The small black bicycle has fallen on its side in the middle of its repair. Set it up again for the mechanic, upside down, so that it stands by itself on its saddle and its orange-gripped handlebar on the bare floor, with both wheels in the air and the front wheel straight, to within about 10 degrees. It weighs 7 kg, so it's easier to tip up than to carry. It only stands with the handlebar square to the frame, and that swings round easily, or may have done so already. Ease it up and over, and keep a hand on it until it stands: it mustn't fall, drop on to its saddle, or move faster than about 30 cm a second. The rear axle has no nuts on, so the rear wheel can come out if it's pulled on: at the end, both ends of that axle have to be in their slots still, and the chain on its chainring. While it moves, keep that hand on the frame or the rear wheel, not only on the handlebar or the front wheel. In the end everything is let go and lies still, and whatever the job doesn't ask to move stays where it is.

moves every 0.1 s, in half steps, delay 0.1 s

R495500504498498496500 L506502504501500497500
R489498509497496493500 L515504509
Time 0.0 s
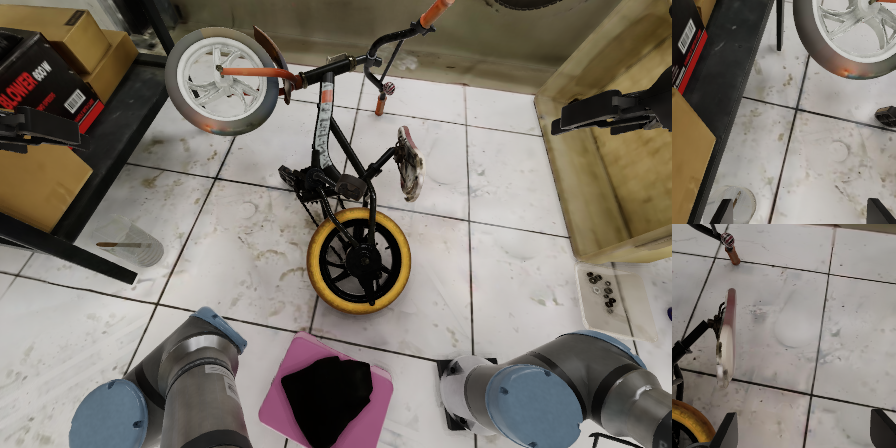C563 R592577330497587550600502503088 L399581324500588547600498505088

R474496525494490483500 L533512520505500491500
R460494538492484473500 L552518531508502488500
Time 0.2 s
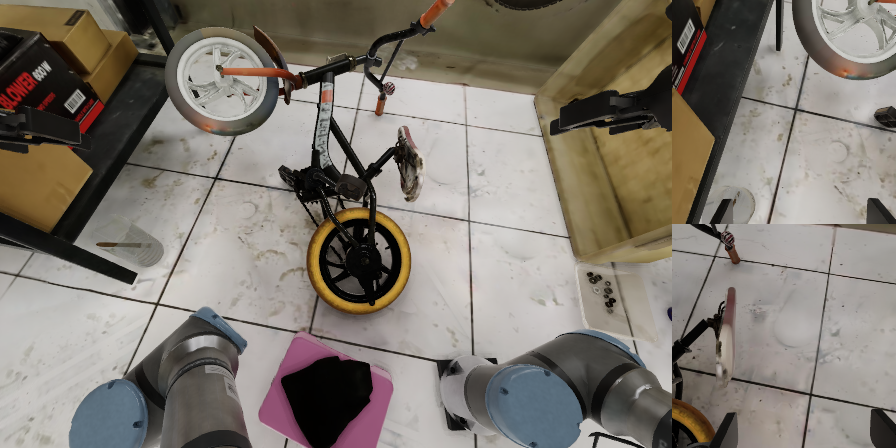C563 R591577331498587549600500504088 L400582324501588547600497505088

R442492560487476457500 L577528548512502479500
R428490577484468446500 L598536561514502474500
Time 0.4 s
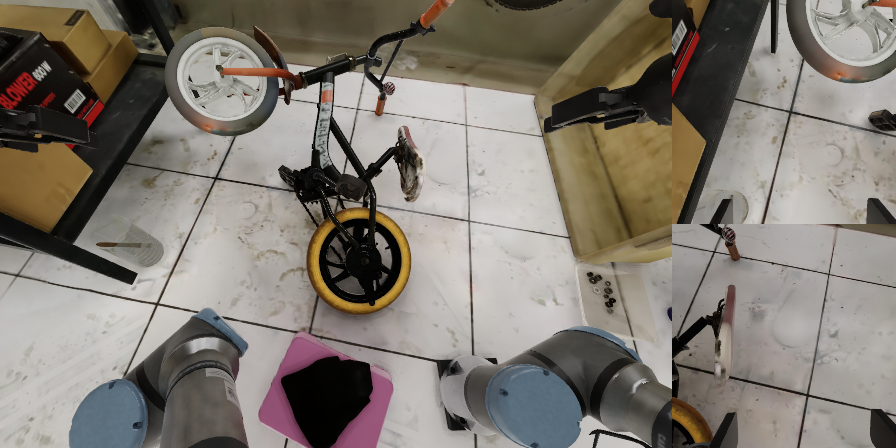C563 R589577333502588547600494507088 L404583326503587549600494504088

R409490599479460430500 L625548577520502467500
R398488617474454419500 L646558587522504461500
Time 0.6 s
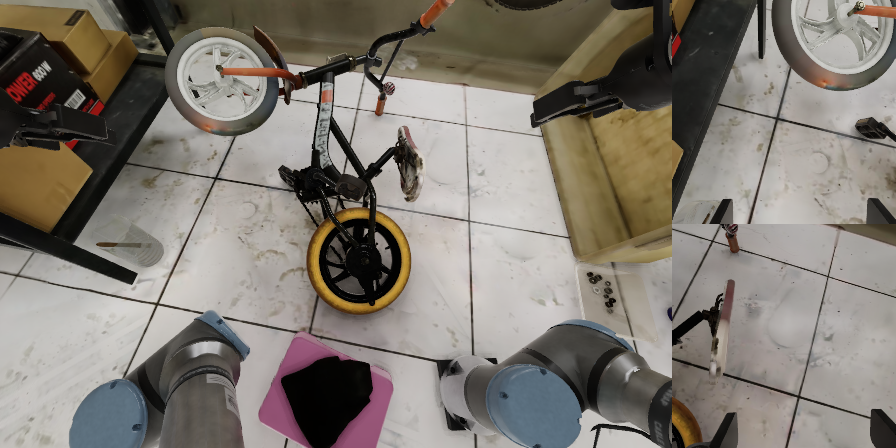C563 R584576338509589544597483514088 L410585330508585552599488504088

R391488631472448410500 L661568596525504458500
R387488642469444404500 L668574599525504453500
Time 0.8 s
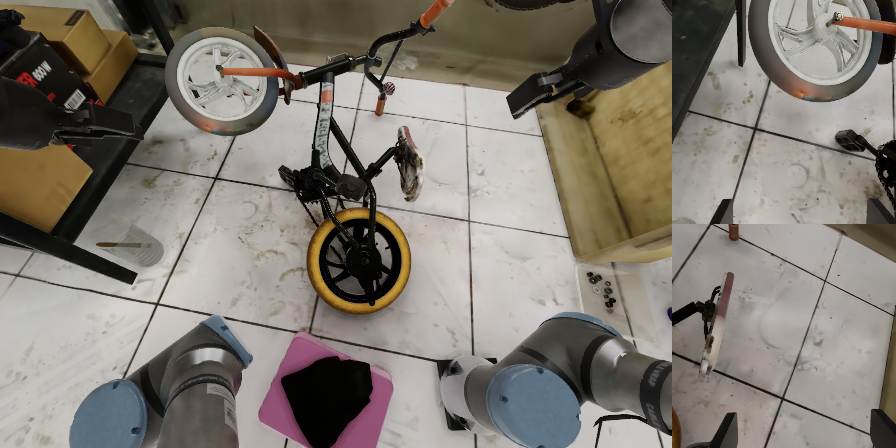C563 R578575345521589541591467525088 L418589336515581556598480502088

R390490649468442402500 L673580599527504453500
R393494655468442400500 L674586596526504451500
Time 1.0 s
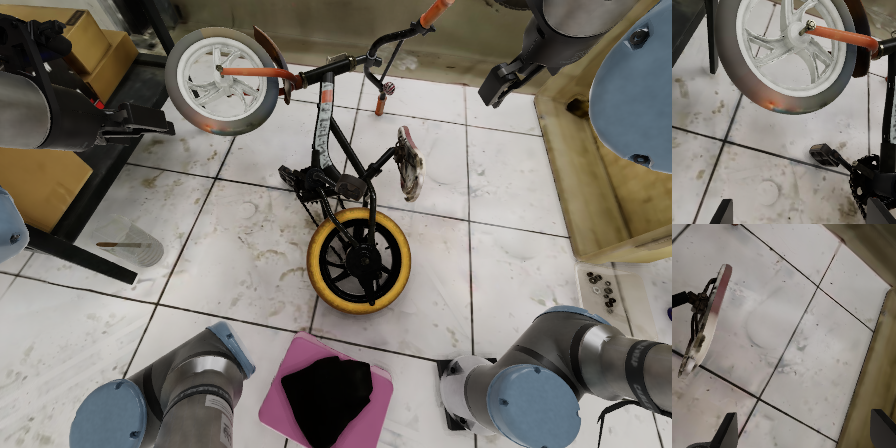C563 R572575354534586538579452538088 L428593342523576560596471500088

R400496660468440400500 L673590594526504451500
R406498664467440399500 L670594592526506451500
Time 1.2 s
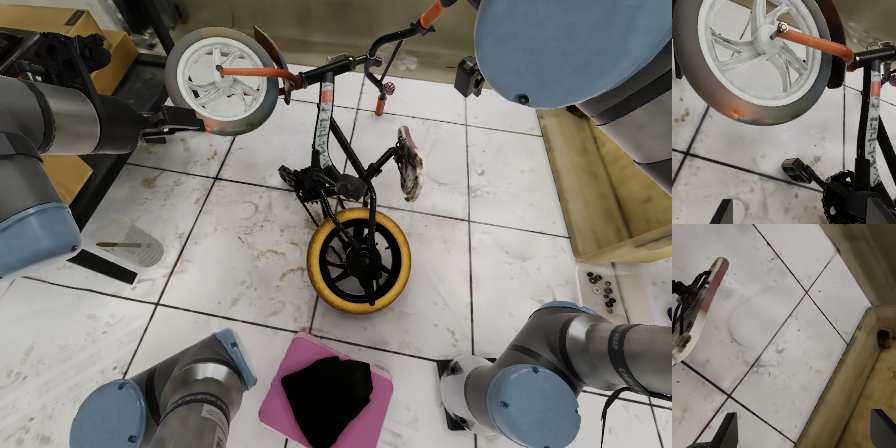C563 R566574363547580537562440550088 L438598349531570564592461498088

R414502667468442400500 L668600588527506453500
R421504668468442400500 L664604583527506453500
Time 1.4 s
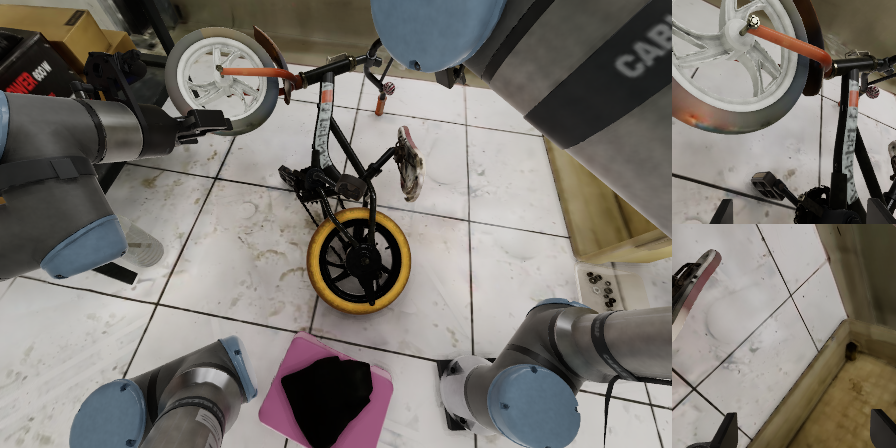C563 R560574373558571539542433561088 L448604355538563568588452494088

R429506667470446406500 L657606578526504455500
R437508665472448410500 L650606572524504456500
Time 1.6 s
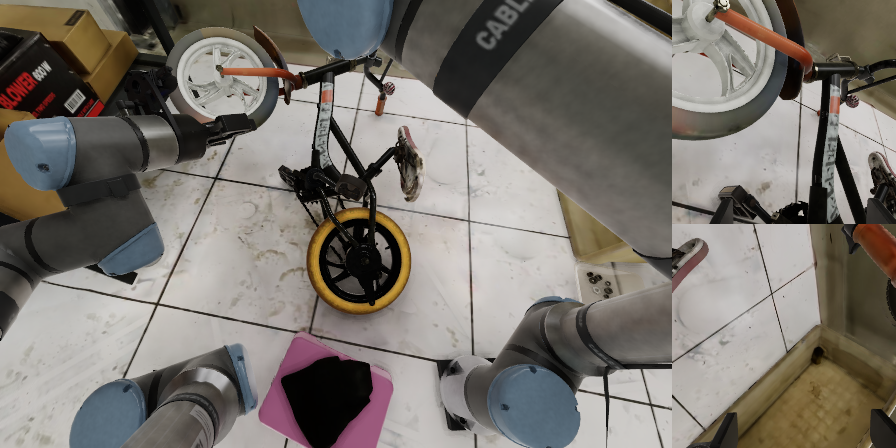C563 R556575383567561542520431569088 L458610361545555571583445491088

R447510654475454421500 L637602565522504461500
R454510644476460429500 L626598559519504465500
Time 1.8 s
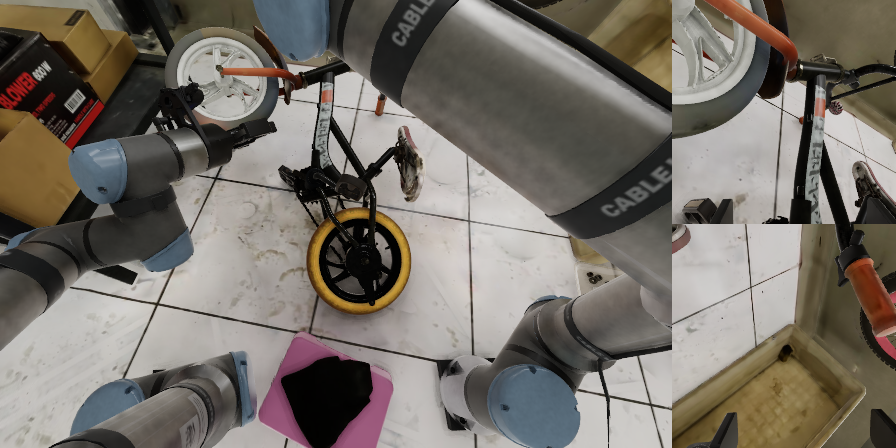C563 R552575393573551546499433574088 L466617366549547573578438487088

R464510629480468443500 L608588549516504473500
R473510614485474454500 L592580543512502477500
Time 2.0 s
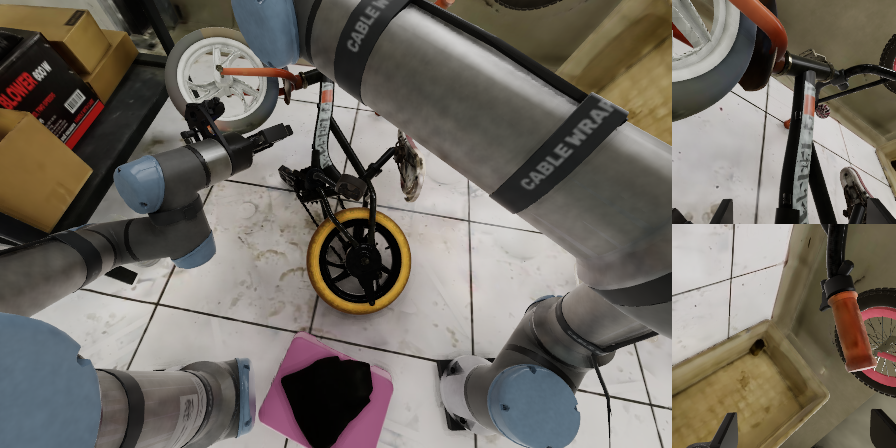C563 R550576401575542550484438577088 L474623369553540574573433484088

R480510595489482466500 L574566537510502482500
R486510579493486475500 L561556532508502488500
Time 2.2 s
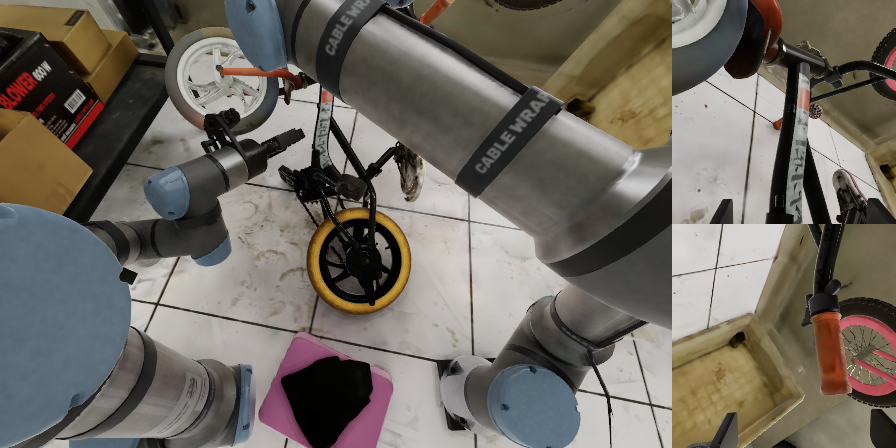C563 R548576408576537553474442578088 L479627372555536575570431482088

R490508560494490483500 L546542523505500491500
R494506545497494488500 L532532518
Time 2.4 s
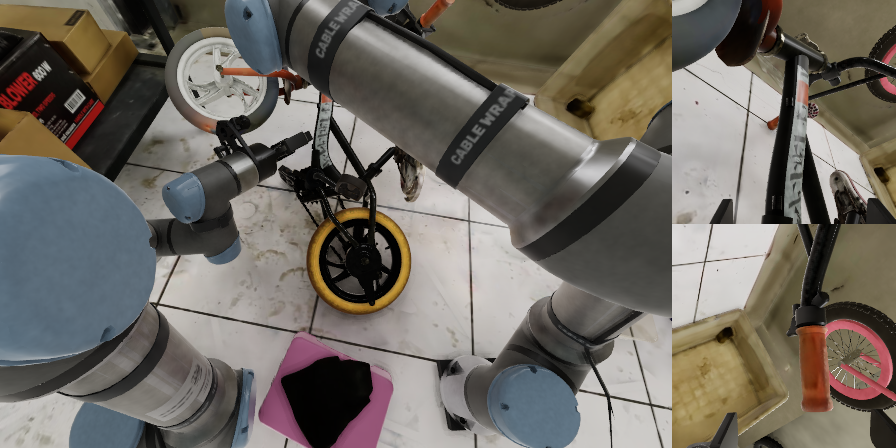C563 R547577412577534554470445578088 L482630373556534575568429481088

R496504530499496494500 L520520511
R498502519 L512512508
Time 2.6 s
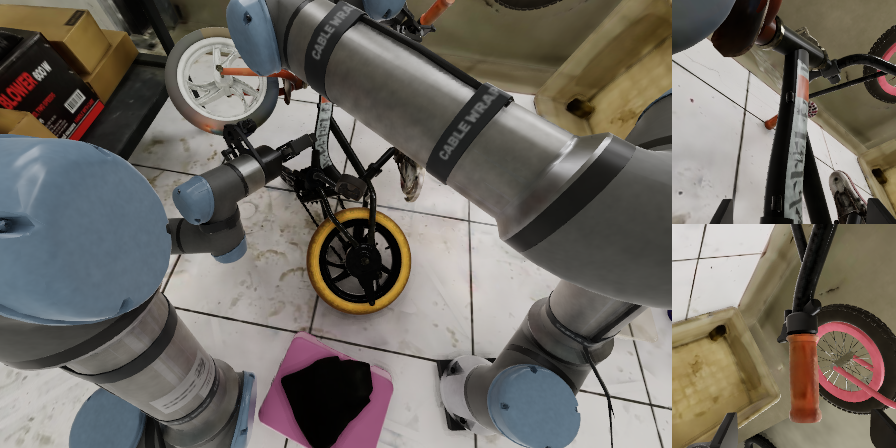C563 R547577415577533555467446578088 L484632374557533576567429481088

R501500511 L506506504
R501500506 L503502503
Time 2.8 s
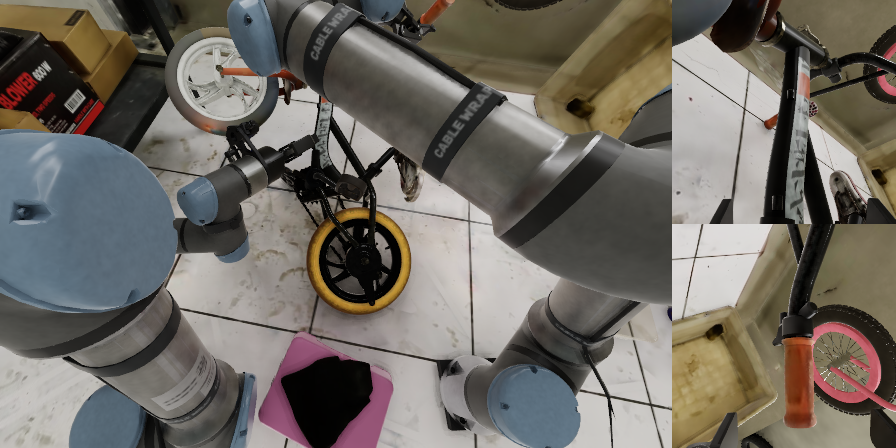C563 R547577416577532555467446577088 L485633375557533576567429481088

hold
hold
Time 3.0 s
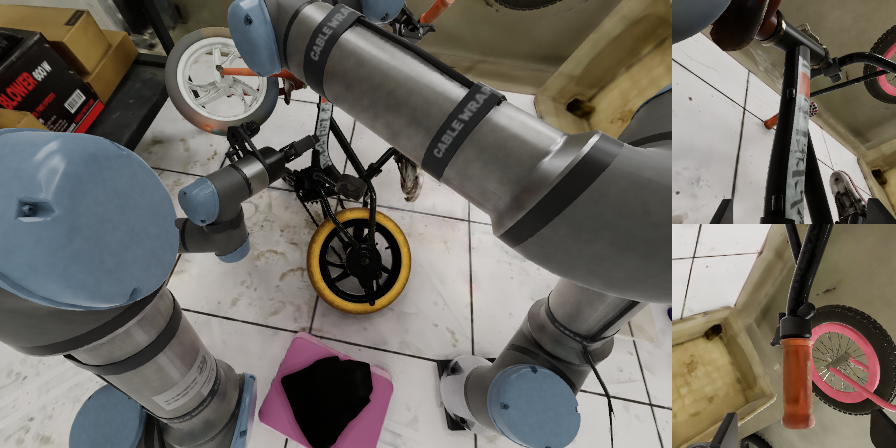C563 R547577416577532556467446577088 L485633375557533576567428481088

hold
hold
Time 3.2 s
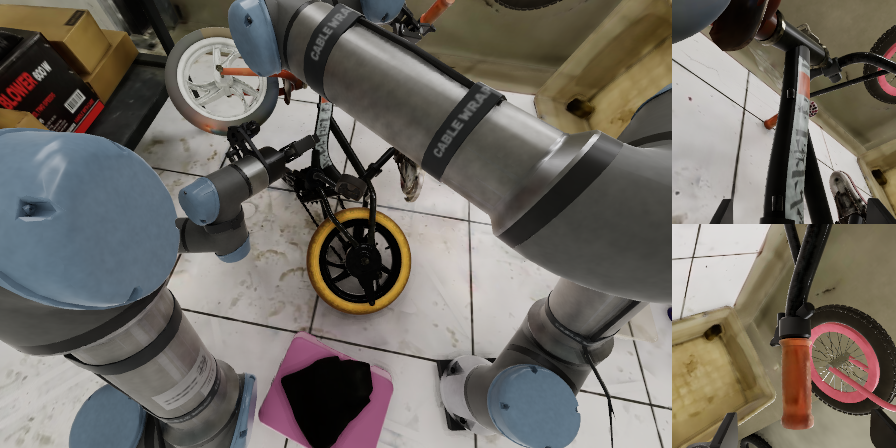C563 R547577416577532556467446577088 L485633375557533576567428481088

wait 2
R501502502498502501481 L502502504499502498481
R504502505498506501481 L502504508500502496481
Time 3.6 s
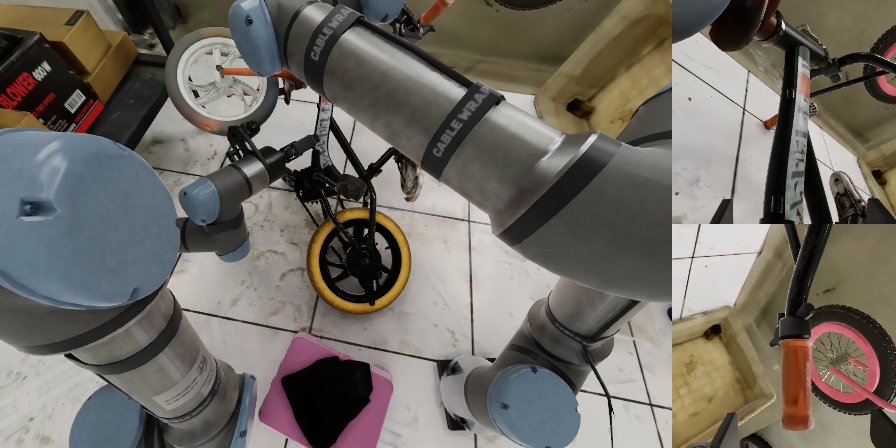C563 R547578416577532556467446577088 L485633375557533576567428481088

R513506514498512501481 L507508519500504491481
R521510521498518501490 L510512531502506486490
